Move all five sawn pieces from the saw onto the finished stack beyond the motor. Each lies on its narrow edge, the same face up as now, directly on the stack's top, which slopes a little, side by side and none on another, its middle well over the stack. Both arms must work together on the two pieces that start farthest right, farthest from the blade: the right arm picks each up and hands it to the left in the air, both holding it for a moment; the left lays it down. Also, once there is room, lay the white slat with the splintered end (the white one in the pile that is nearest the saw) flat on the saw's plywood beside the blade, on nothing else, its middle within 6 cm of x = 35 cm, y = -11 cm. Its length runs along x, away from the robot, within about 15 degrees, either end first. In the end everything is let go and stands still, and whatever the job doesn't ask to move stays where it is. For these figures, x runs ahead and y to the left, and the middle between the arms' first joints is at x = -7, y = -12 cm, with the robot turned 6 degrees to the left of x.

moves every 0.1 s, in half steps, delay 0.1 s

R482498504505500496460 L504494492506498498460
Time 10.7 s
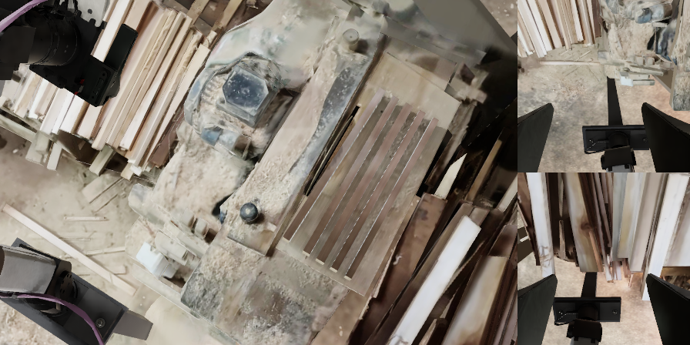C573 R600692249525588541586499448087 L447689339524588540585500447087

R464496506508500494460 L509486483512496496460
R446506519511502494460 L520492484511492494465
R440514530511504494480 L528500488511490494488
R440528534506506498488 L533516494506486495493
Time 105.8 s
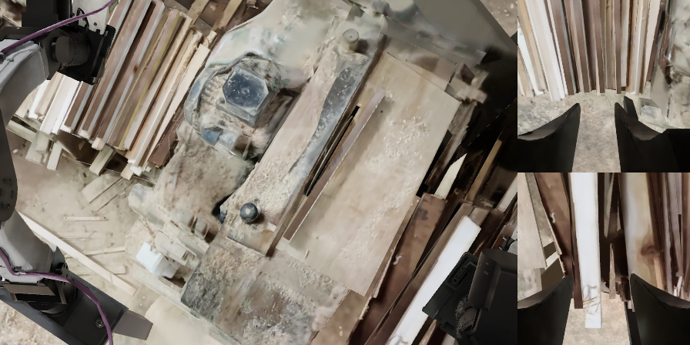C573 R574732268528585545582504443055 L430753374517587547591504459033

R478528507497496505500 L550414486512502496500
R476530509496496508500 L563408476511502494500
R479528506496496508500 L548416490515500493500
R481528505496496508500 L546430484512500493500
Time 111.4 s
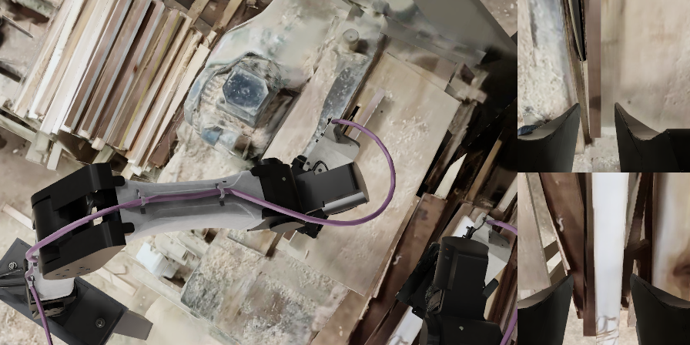C573 R569750274524586545583505445055 L521753308525590535585497447033

R500504497
R499502498
hold
R500506497497500500494 L500504500500500500494
R500512497496500501494 L500510500500500503494
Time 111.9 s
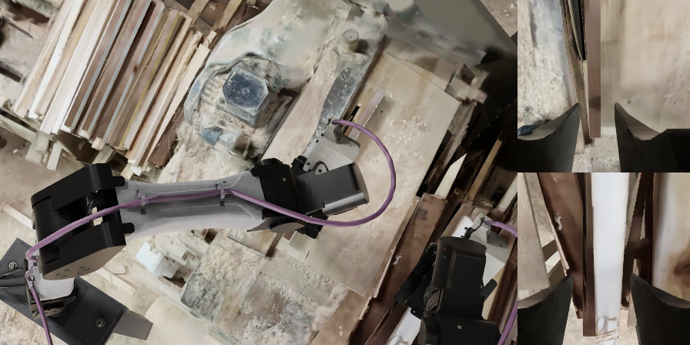C573 R569751274524587544583505445054 L521753308525590535585497447032

R500514497 L497512500
R500514497496500501500 L497516500497500505500
R500514497493500501500 L497516500497500505500
R500514497493500501500 L497514500
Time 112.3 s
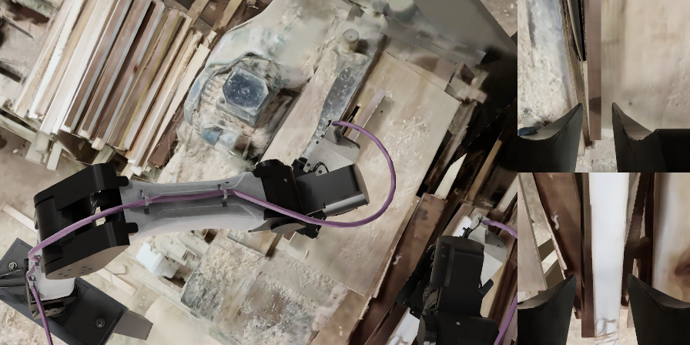C573 R569753273524588542583504445050 L521754308524591535585498447028

R500514497 L497512500498500504500
R499510498496500501500 L497512500498500504500
R500508497 L497514500
R500514497494500502500 L497516500497500505500
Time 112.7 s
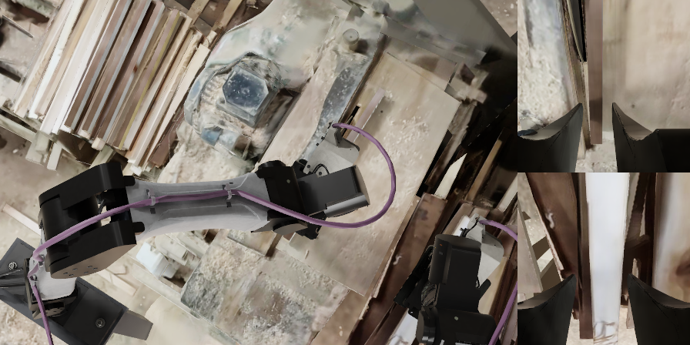C573 R569755273524589539583502445050 L520756308522591535585499447028

R500514497493500501500 L497516500497500505500
R500514497 L497514500
R500510497496500501500 L499508498
R500510497496500501500
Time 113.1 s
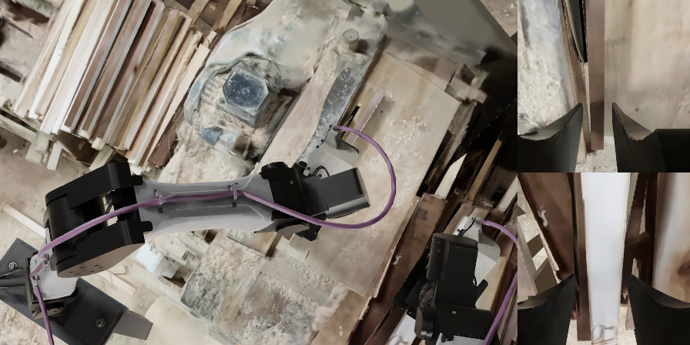C573 R569758272523590536583501445050 L520759308520592534585501447028

R500510497
R499508498
R500502500
hold
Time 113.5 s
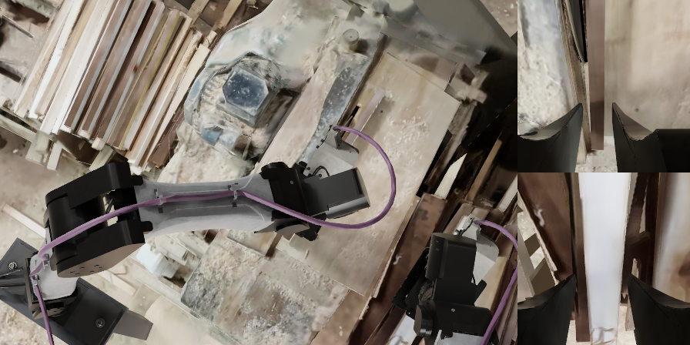C573 R568759272523591534583500445050 L520759308520592534585501447028

hold
hold
R500500500498500501460 L500498500498500501471
R500500500498500501460 L500498500498500501471
R500500500500500500467 L504498499500500500488
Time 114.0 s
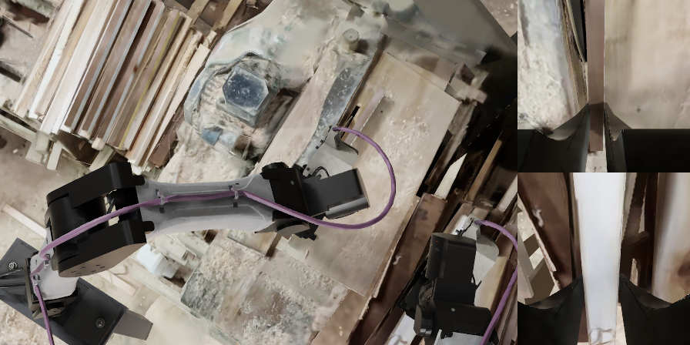C573 R569759271523591534583500444032 L519759308519592534585501447012

R498500501498500501468 L506496501499500498488
R498500501498500501468 L506496501499500498488
L506496501
L511466501503500490490
L517436502504500482490
L518422504505500478490
L519404505507500474490
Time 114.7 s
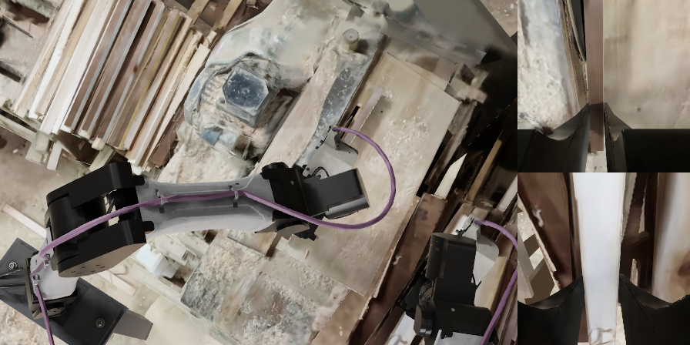C573 R569759272523591534583500444032 L520758308520592534585501447012

L519398505508500471490
R499470508510500500490 L497388525508498478490
R501442517522500498490 L475378543508496484490
R501432517524500499490 L454396549506496488490
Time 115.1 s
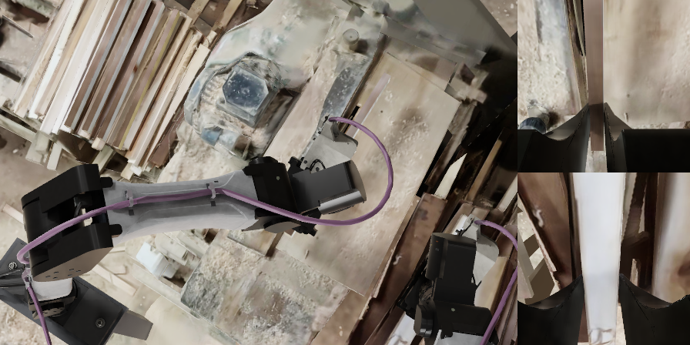C573 R569759272523591535583500444032 L519748308526590535585496448012

R501432517524498499490 L448416554507498487490
R500444513519498498490 L435440544504502492490
R499460508514498499490 L445468523
R497470515507500499490 L444480529503504498490
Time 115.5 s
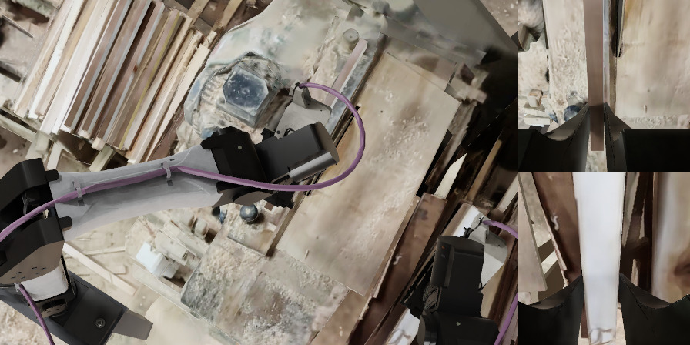C573 R569752274524587543583504444032 L510738316527589537587494451012

R496476524500500500490 L441482539505504493490
R495476532497500500490 L434476552508502491490
R493470546499500498490 L431472555511502491490
R493466552 L430474550511504494490
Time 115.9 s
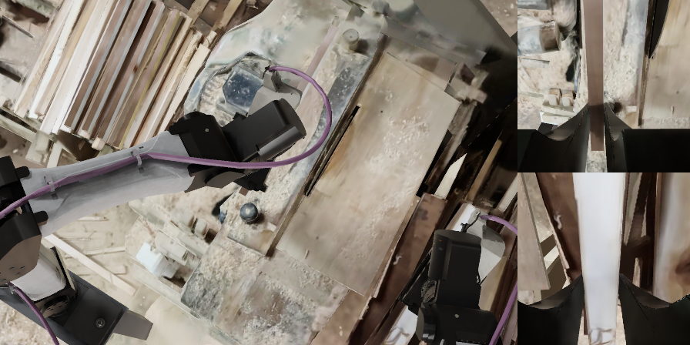C573 R568751275524589540583502445032 L500739323526589538588494453012

R493464552503500498490 L435478544509504495490
R493466552503502498490 L435480544509504495490
R491468553500502497490 L434480545509504495490
R492470547 L441480539508506497490
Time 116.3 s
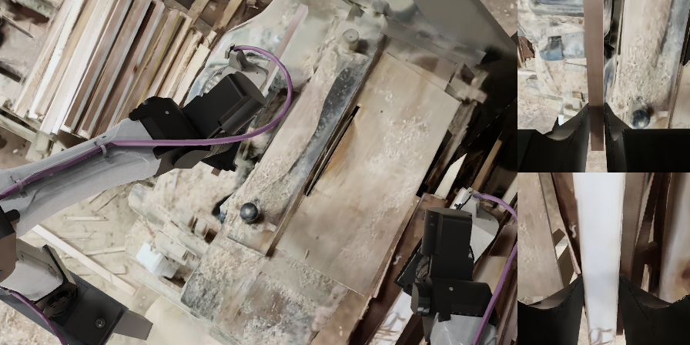C573 R566750281524590537584500445032 L489738331526588540589494456012

R493472549503502498490 L443480540509506495490
R491472550500502497490 L440482543509506495490
R493474546 L448482534509506495490
R492476547503502498490 L447480537510506497490
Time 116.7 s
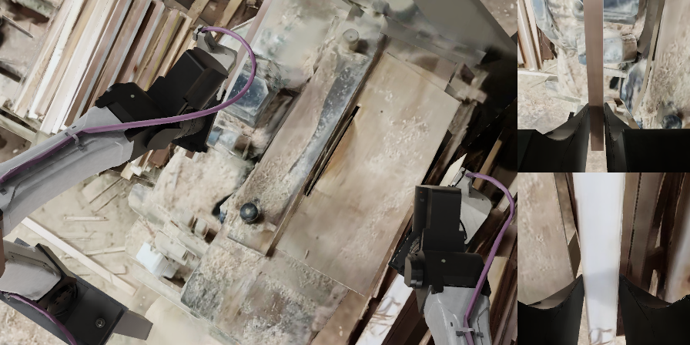C573 R564749286525591534584498445032 L478738338524587542591495458012

R492476547500502497490 L444480539510508497490
R493476546 L450480534510506497490
R492478547503502498490 L449482535510506497490
R492478547500502497490 L446482538510508497490
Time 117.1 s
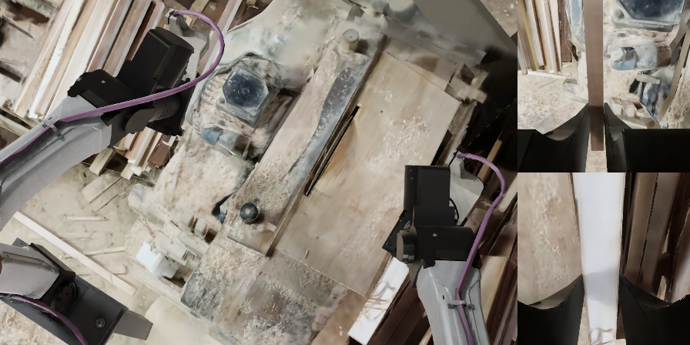C573 R563749292526591531583496445032 L469738344523587544591497459012

R494478543 L452482533509506495490
R492478545 L454484539509506498490
R492478542502502499490 L456486548508508497490
R492478542 L460486549509506498490
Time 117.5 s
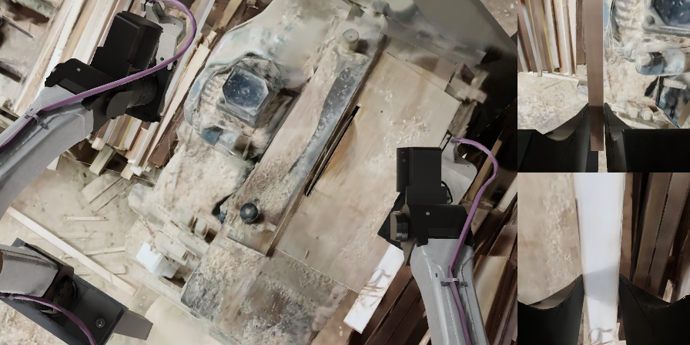C573 R561749297526592529583494445032 L460738350522587545592497461012

R491480543500502497490 L455486553509506498490
R491480543 L453478557510508497490
R492480542 L458470556515506496490
R493480539503500498490 L455470559515508496490
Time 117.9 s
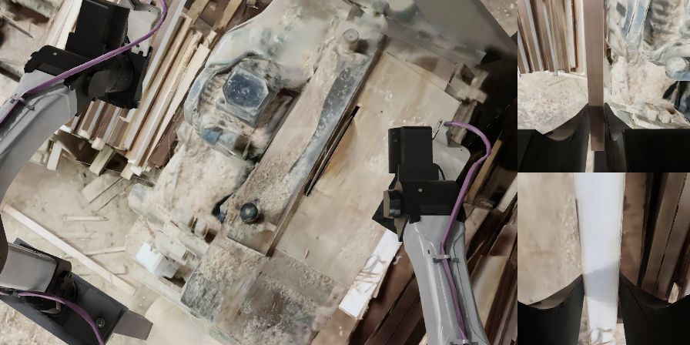C573 R559749302527593526583492445032 L450741356520588544593497463012

R494478538500500497490 L452474558515508496490
R493480539 L452478558513506497490
R493482536503502498490 L449484558514506499490
R493482533500502497490 L446486561516506498490
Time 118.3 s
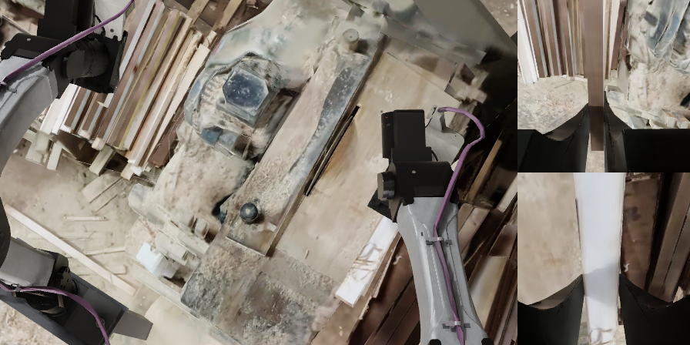C573 R558748306527593524583490445032 L440741363519587546593498464012

R493482536 L442488562516506498490
R493482536 L442496559514506499490
R495482532503500498490 L443502558513508500490
R495482529 L441506557513508500490
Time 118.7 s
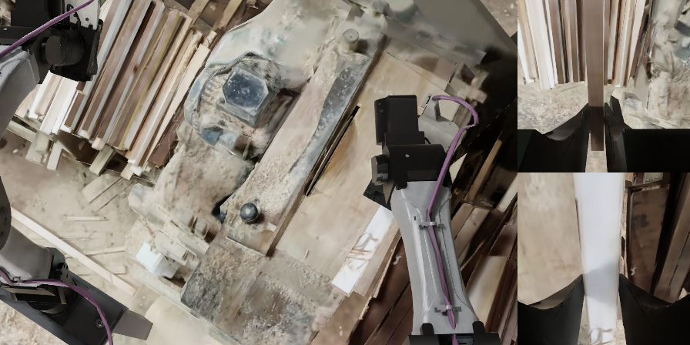C573 R557748310528593522583488445032 L430745370518586548594499466012

R497482525 L457498549512508498490
R496484524502500499490 L460504547513510500490
R496484524 L460512549513510500490
R494486528502500499490 L449524551511508501490
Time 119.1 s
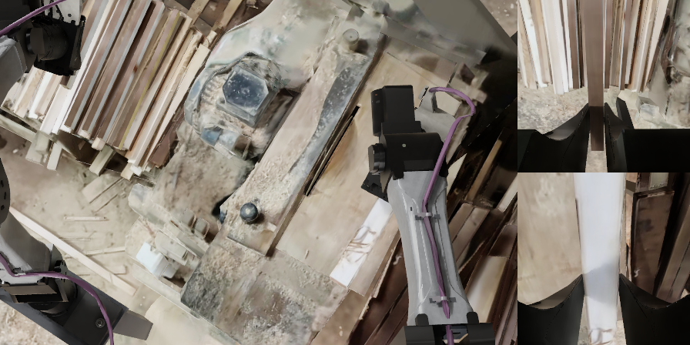C573 R556748313528594521583488445032 L421751375518586548594499466012

R496486521 L460514539508508501490
R495488519 L466520532508508501490
R496488518503502498490 L470528534510510500490
R496488521500502497490 L464544529508508501490
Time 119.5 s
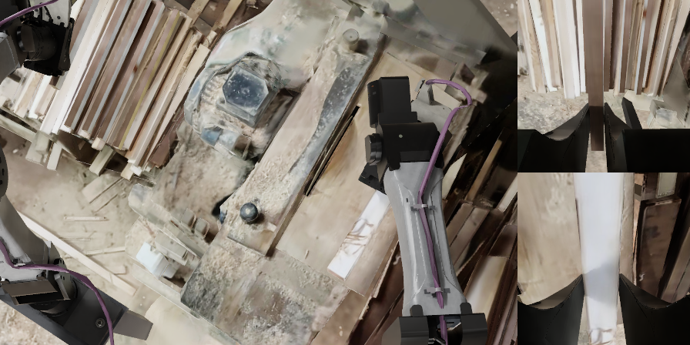C573 R555748316528594521583487445032 L414758378517587547594500466012

R496488518 L471540518504506499490
R496492521 L469538522506506501490
R498490520 L466542532508508501490
R498490517503500498490 L465544533508508501490
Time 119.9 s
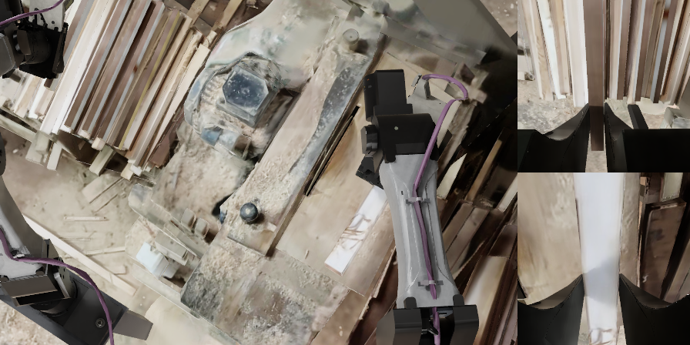C573 R555749318529594519582486445032 L408768381516587547594501466012

R497494515 L464550529507506502490
R497496515500500497490 L466548532510506503490
R497496515 L469544532510506503490
R496504521 L476550519507506499490
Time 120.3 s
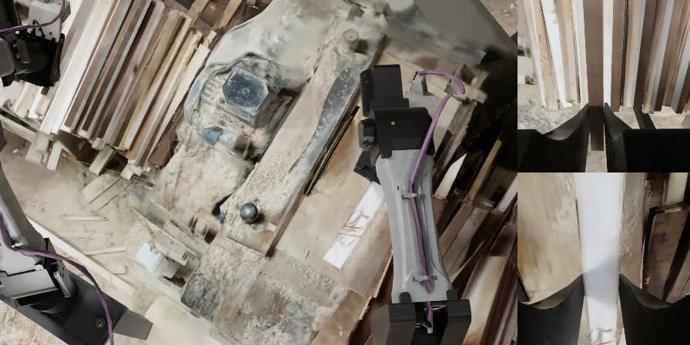C573 R554750319529594518582485445032 L403780382515587546594502466012

R496510524507500499490 L483554511507506499490
R497514525507500499490 L487560503506506498490
R496508518 L495550494502506496490
R499508508504500499490 L499560483499506496490
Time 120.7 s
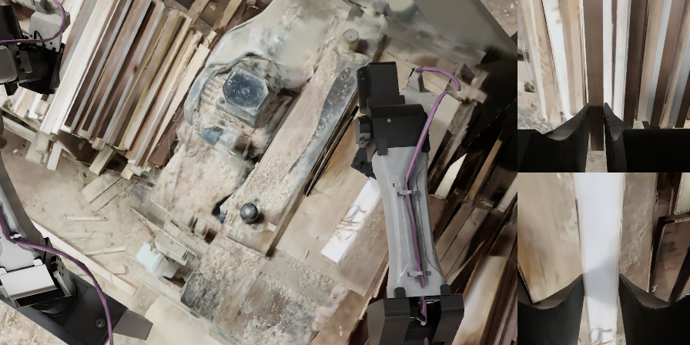C573 R554753322529594519582485445032 L400791383514587547594503466012

R499502506507500499490 L502564483500506497490
R499492498 L502556483500506497490
R499472498507500499490 L502552480499506496490
R500500500500500500490 L500500500500500500490
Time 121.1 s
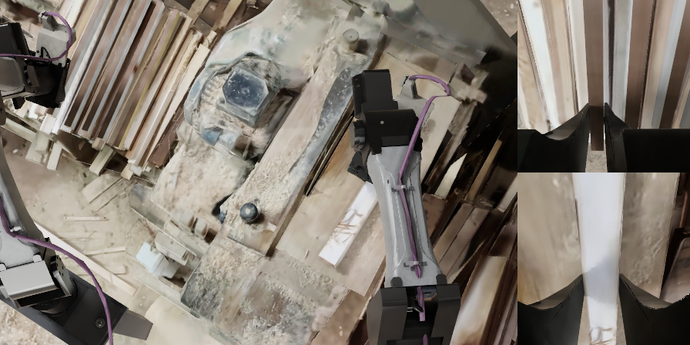C573 R554761322530594517582484445032 L400801381515588546594502465012

R500500500500500500490 L500500500
L499492506
L497492505
L497492505
L500496503501500502490
L502502499500500500490
L500504497
L501510494497500500490
L501514492
L501518489
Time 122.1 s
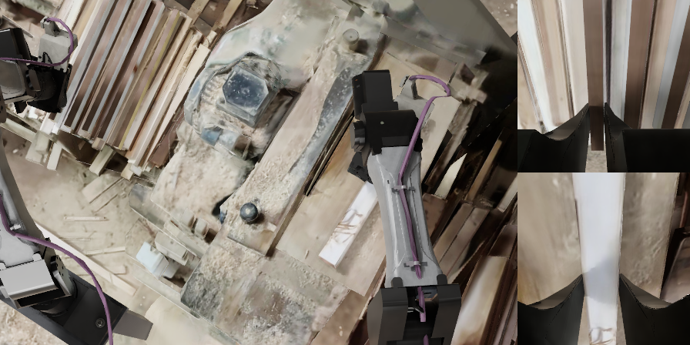C573 R554761322530594517582484445032 L400804379515588544594501465012

L502520486494500499490
L504522482493500498490
L504522482493500498490
L505522481493500498490
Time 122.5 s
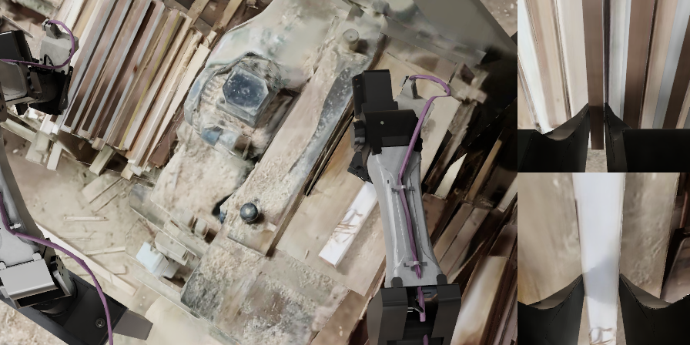C573 R554761322530594517582484445032 L400805379516589544594501465012

L507526479492500499490
L507528477490500497490
L500500500500500500490
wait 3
R500498500500500500524 L502502499500500500520
R500498500500500500524 L502502499500500500520
R500500500500500500521 L500502500500500500517
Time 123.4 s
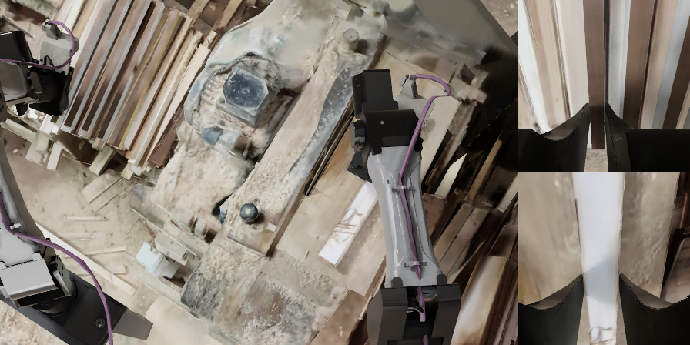C573 R554761323530594518582484445044 L400806379516589543594501465022

L499500498
R500504497
R500504497
R500504497
R499456506510500500500 L494458525511500504500
R499408511521500501500 L487414551522500505500
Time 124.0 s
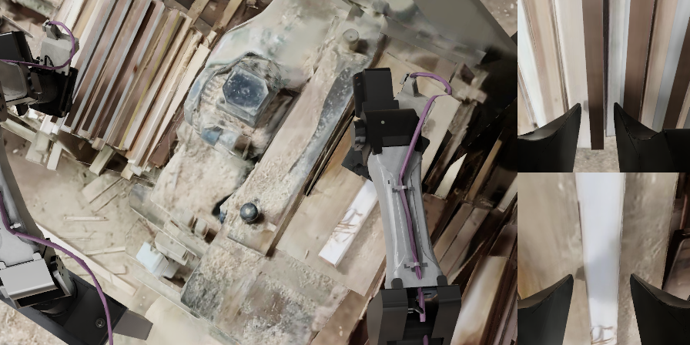C573 R553760323530594519582485445055 L400806379516589543594500465032

R500402503521500501500 L486400547522500505500
R501398494521500501500 L487392541519500505500
R502412483518502501500 L487404523514502502500
R505436471514502499500 L487416510510504500500
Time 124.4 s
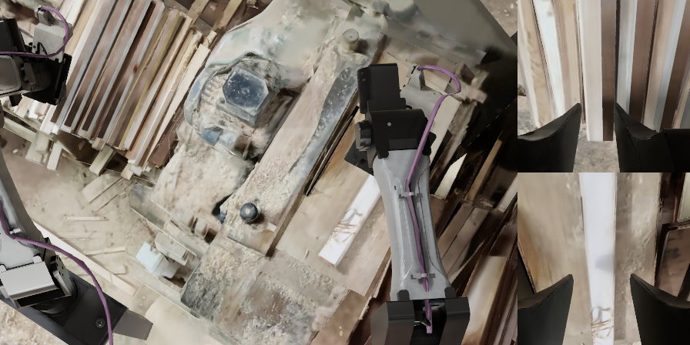C573 R553750324529592526582490444055 L399796383514586548594504465032

R506448462512502498500 L485406520513504500500
R506446459512502498500 L482392532517504502500
R506450469512502498500 L485404540520504502500
R507444467513504500500 L488400540521504504500
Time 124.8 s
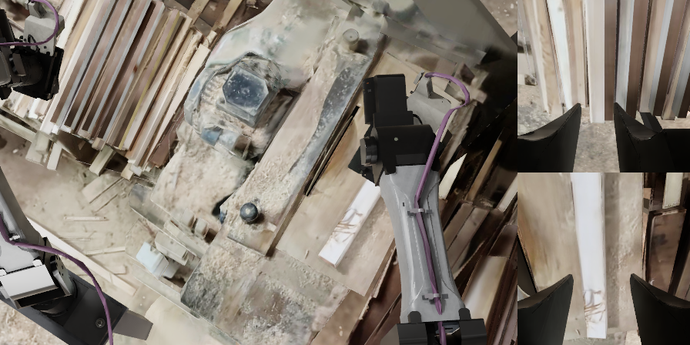C573 R554745319529591530582492443055 L398787382514587548594503466032

R506442459514504499500 L488398530517504502500
R509436450514504499500 L489394524517504502500
R510428449518504496500 L488388530520504502500
R511426446519504498500 L490392529518504504500
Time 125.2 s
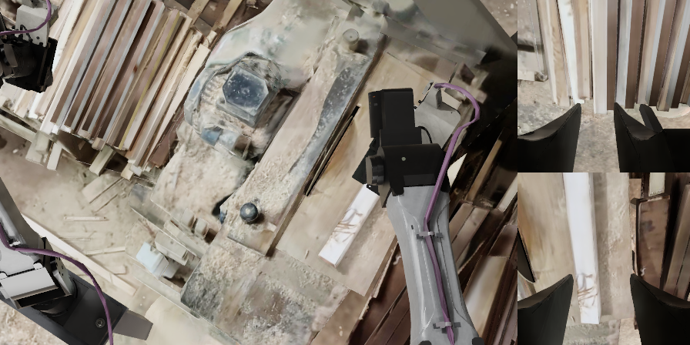C573 R555738313530589534581495442055 L397779382514586548594504466032

R509430444519506498500 L490398526517504502500
R509436447516506498500 L490406526517504502500
R509442450516506498500 L489410524517504502500
R509454457513504497500 L486418524517502505500
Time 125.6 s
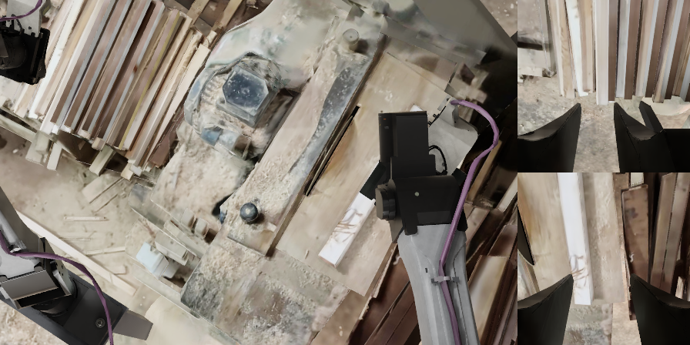C573 R556728306531586541580499440055 L397770381514586548594504466032

R509462460512504498500 L483424524516502508500
R506470469509502498500 L491430525515502506500
R505478473507502499500 L500436526514502504500
R505492481504502499500 L502452522512502503500
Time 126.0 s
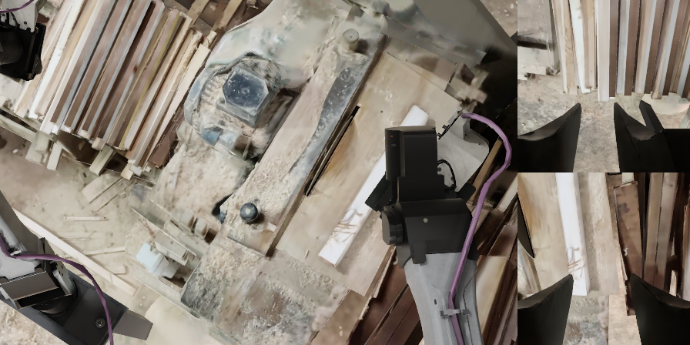C573 R556723302532584544579502439055 L397766381514586549594504466032

R504504486502502499500 L499466518510500503500
R504508489499502498500 L498474514507500502500
R503510490 L499480511507500502500
R504512492 L500484510507502502500
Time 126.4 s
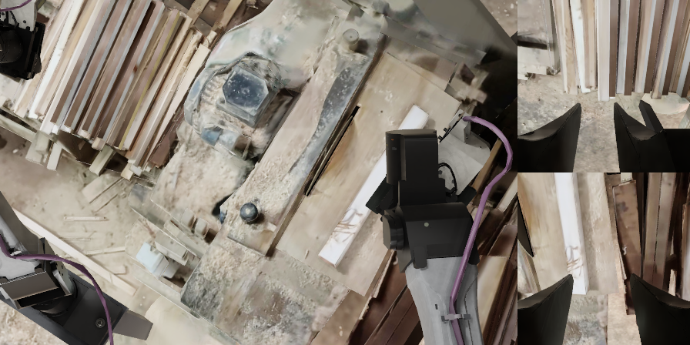C573 R556723301532584544579502439055 L397766381514586549594504466032

R504516492496502498500 L501490507504502502500
R503520490 L501496504
R504522492 L502502503501500502500
R504522492494502499500
R503522490494500499500 L503502500
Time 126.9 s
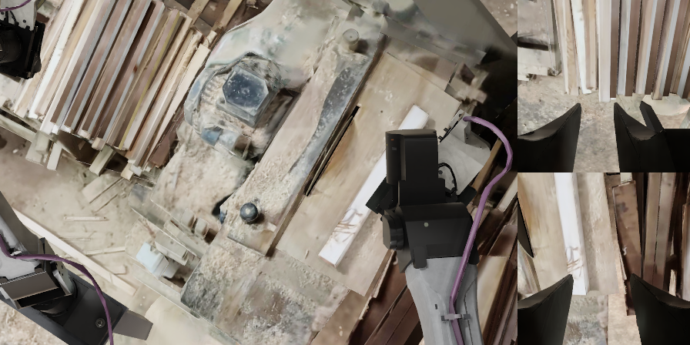C573 R556723301532584544579502439055 L396765382514586549594504466032

R502522493 L503502500
R503520490 L503502500
R503520490 L503502500
R503520490 L504502499
R503520490 L504502499
R503520490 L503502498
R502516493
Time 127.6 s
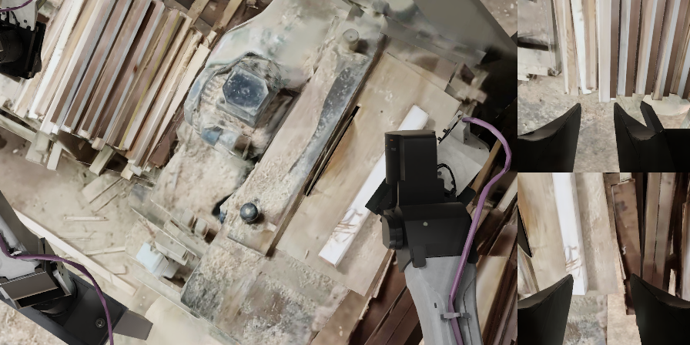C573 R556725301532584543579501439055 L397766382514586549594505466032

R502508499
hold
hold
hold
hold
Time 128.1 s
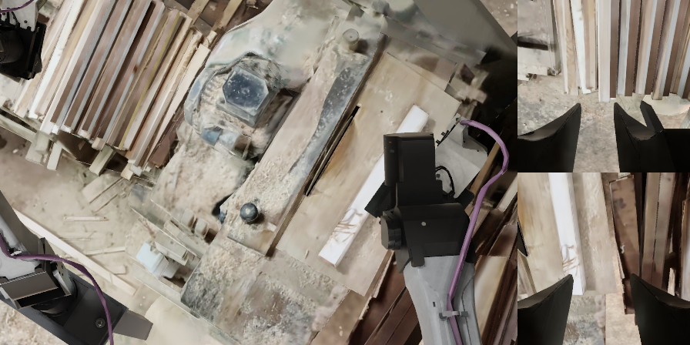C573 R556726300532585542579500439055 L397766382513586549594505466032

hold
hold
hold
hold
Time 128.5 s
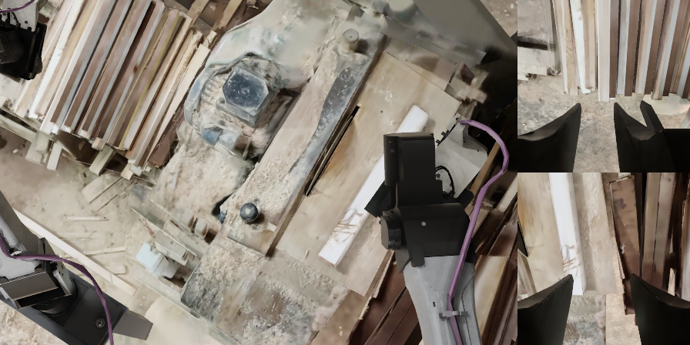C573 R556726300532585542579500439055 L397766381513586549594505466032

hold
hold
hold
hold
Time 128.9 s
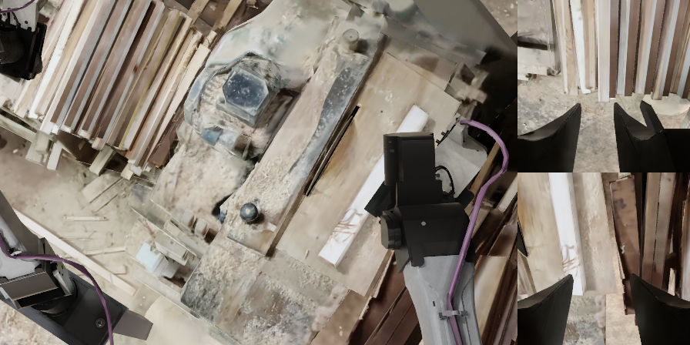C573 R556726300532585542579500439055 L397766381513586549594505466032

hold
hold
hold
hold
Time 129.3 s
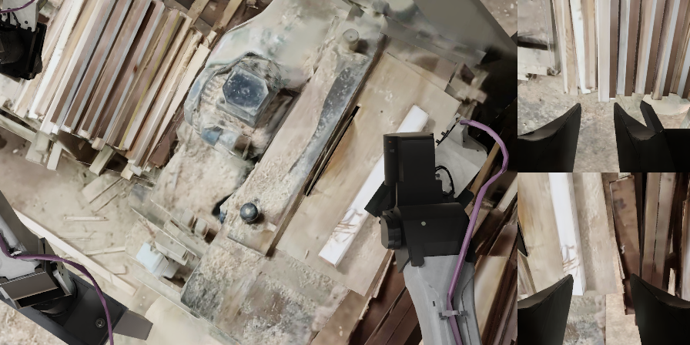C573 R556726300532585542579500439055 L397766381513586549594505466032

done
